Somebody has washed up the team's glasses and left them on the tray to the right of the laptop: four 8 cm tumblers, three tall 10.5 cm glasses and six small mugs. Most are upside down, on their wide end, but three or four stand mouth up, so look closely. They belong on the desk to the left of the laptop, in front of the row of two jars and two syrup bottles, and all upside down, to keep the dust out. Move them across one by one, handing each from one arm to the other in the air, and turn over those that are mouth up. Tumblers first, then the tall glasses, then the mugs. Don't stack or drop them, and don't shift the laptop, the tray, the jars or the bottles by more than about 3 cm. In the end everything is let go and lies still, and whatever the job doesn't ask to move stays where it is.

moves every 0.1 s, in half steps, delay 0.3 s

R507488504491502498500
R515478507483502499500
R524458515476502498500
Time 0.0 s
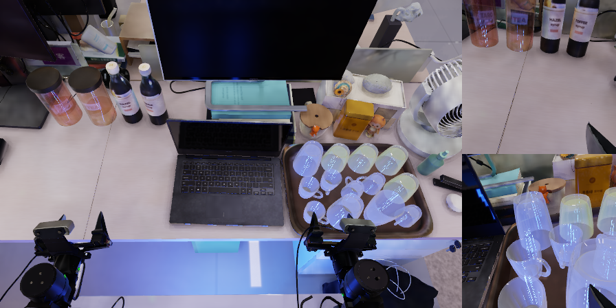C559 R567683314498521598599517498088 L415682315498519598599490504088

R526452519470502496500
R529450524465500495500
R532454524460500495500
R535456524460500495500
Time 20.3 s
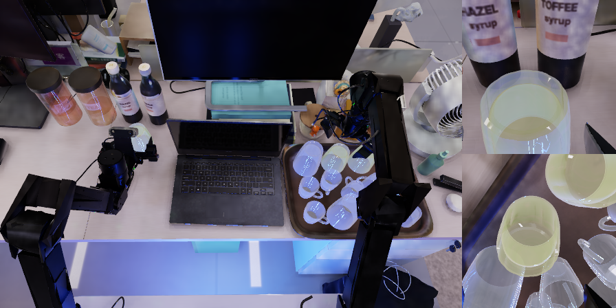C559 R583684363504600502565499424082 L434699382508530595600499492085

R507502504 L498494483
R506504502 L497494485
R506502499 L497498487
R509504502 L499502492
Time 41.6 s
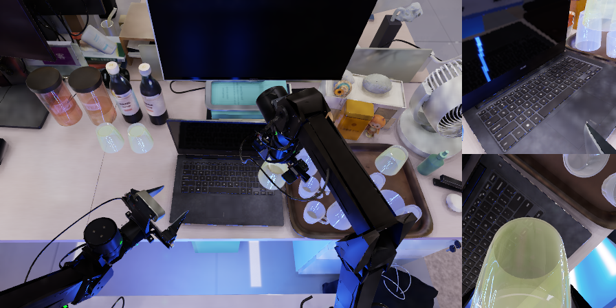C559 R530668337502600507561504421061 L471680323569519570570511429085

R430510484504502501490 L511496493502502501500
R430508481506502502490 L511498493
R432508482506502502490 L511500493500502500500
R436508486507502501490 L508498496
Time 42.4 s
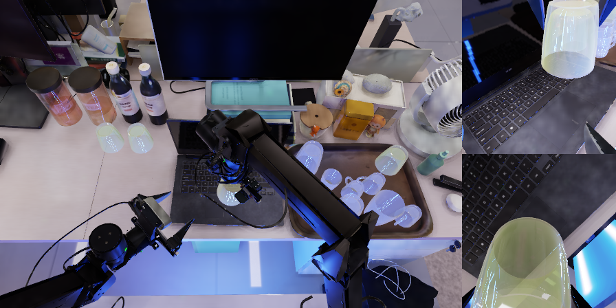C559 R503672328500600509563507423061 L475679319572519567566512426085

R470504496 L507500498
R477502496 L507498498500502500500
R481500497506502499490 L507498498
R484500497 L507498498
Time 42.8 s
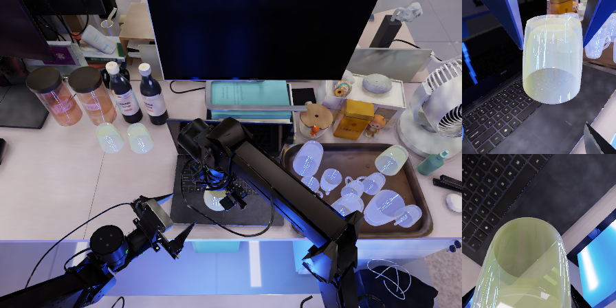C559 R496673325499599510563509423061 L476679317573519566565512425085

R484500500 L508496496
R483500502 L505496497502500501500
R484500500 L507498498
R486500498504500501490 L504498501
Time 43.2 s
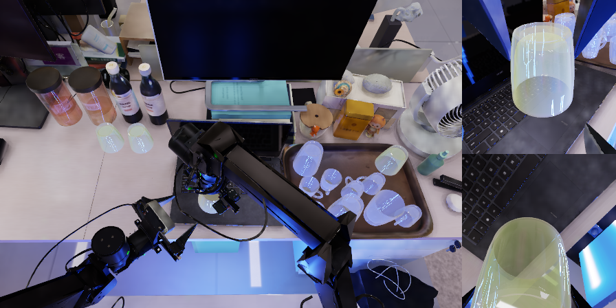C559 R492674324499599511563509423061 L477679316574519565563512424085

R486500498
R490500502
R495500503
R496498505
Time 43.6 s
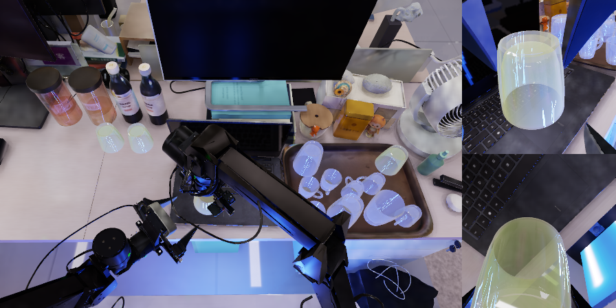C559 R490674323498599511563510423061 L478679315574519564563513423085

R498498506
R499498504
R499498504
hold
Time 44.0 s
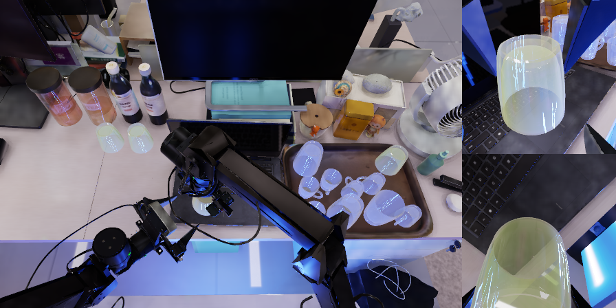C559 R489675323498599512563510423061 L478678315574519565563513424085

hold
hold
hold
L515502513500502497500
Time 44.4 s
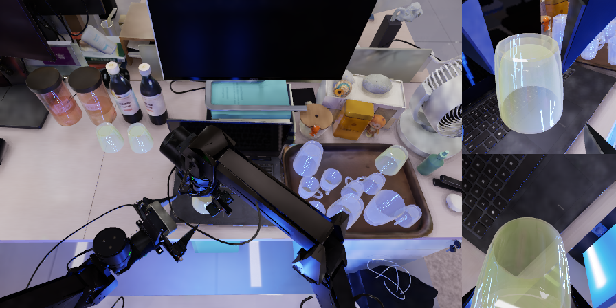C559 R489674323498599513563511423061 L478678316574519565563513424085

L531502526
L542498535501500496500
L548496540501500493500
L542500537501500493500
L536498532
L525496520
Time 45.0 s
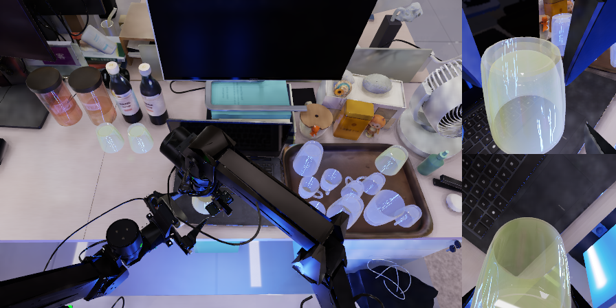C559 R489674324498599513563511423061 L485680321575519564562513423085

L518498515
L509498508501500498460
L503498503501500498460
L500496500501500498460
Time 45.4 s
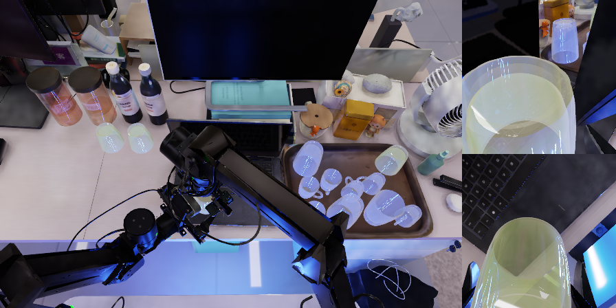C559 R489674324498599513563511423061 L491681326575518564563512423085

L500496500500500497460
L500496500498500499460
L500496500500500500460
R498500499500500500522
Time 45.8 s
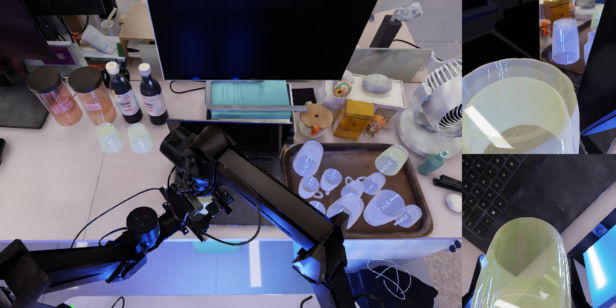C559 R489674324499599513563511423061 L492681327575518564563512423068

R498500499500500500522
R500498500500500500519
L500490500
R504486495 L489488491
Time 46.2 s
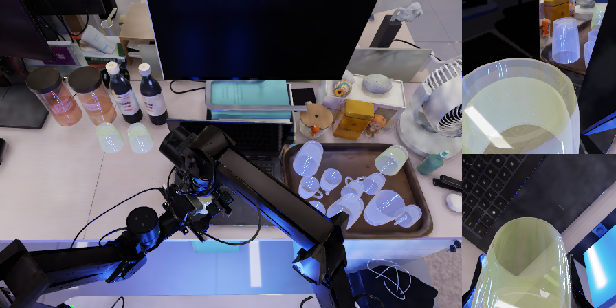C559 R489674324498599513563512423071 L492681327575519564563512423068

R504472493 L478488482
R512460495 L464494478500498497490
R522460495498498499500 L453498479
R544466503497494497500 L439500496498494499490
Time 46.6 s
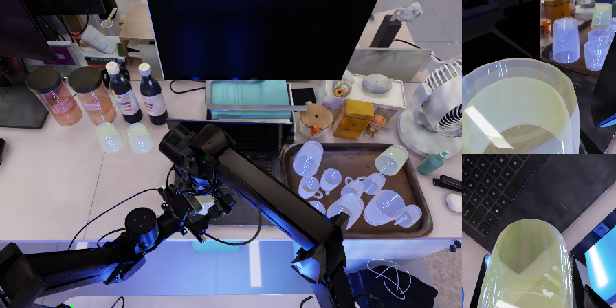C559 R488672324497599514563513423082 L490680326575518564563512423068

R559472510497490497500 L434502507497492500490
R570476519497488497500 L432506519497492500490
R571484518497486497500 L434508523497492500490
R571496518495484496500 L437508528497492500490
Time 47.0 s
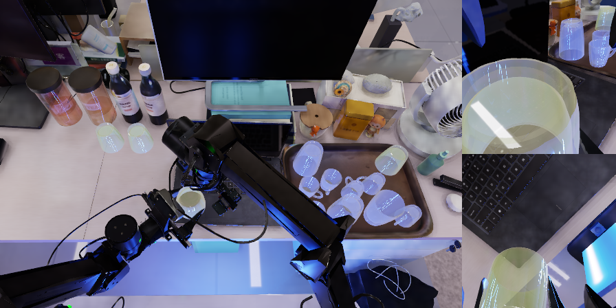C559 R492665324498599514564512424082 L480679324572517567566511426068

R568498518496484499500 L438508531497492500490
R567500519497484500500 L439508533497492500490
R564500520497484500500 L441508534497492500490
R566502521498484499500 L442508535497492500490
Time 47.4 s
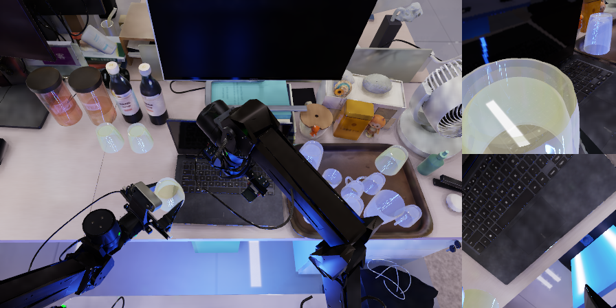C559 R507663329499599512568509427082 L467680330567518572572509431068

R566504521498484499500 L441506537497492500490
R566506521500484500500 L441506537499492502490
R564506520499484502500 L441506537499492502490
R564506520499484502500 L442508535497492500490
